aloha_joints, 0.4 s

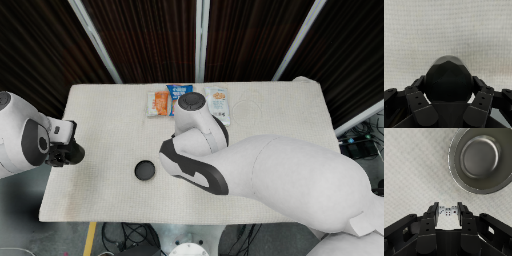R joints 9 22 24 -123 -6 139 24, 455 62 88, -11 4 -99, -54 -84 3, 29. L joints -23 -3 52 -145 4 143 65, 402 469 145, -1 1 -100, -100 -9 1, 68. Camera 208 24 882, 41 3 -91, 10 -99 1
[-0.408, -0.046, 0.910, -2.523, 0.072, 2.492, 1.139, 0.80, 0.162, 0.382, 0.416, -2.150, -0.098, 2.428, 0.421, 0.34]

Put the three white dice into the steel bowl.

[-0.408, -0.046, 0.910, -2.523, 0.072, 2.492, 1.139, 0.33, 0.080, 0.310, 0.392, -2.216, -0.080, 2.445, 0.317, 0.00]
